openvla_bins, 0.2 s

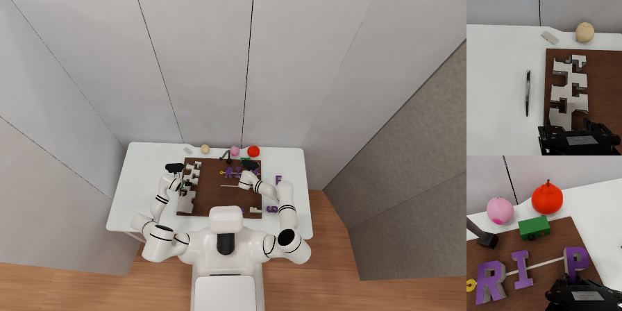R 109 137 1515, 15 5 99, 95 28 -15, 12. L -287 169 1434, -2 14 99, 100 -3 3, 61. Camera 1452, 1 -48 -88

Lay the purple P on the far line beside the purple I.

120 124 132 128 120 116 0 128 128 128 128 128 128 255
